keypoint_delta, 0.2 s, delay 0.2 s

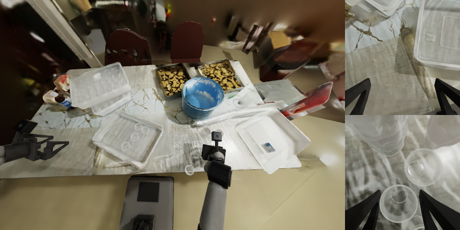R 196 577 81, 6 89 46, 99 0 -14, 52. L -528 434 94, 16 85 51, 96 0 -29, 89. Base. Camera 621, -2 89 45, 100 2 0

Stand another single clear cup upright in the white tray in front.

R499496501507500501492500503 L500500500505500499496501501 B500500500
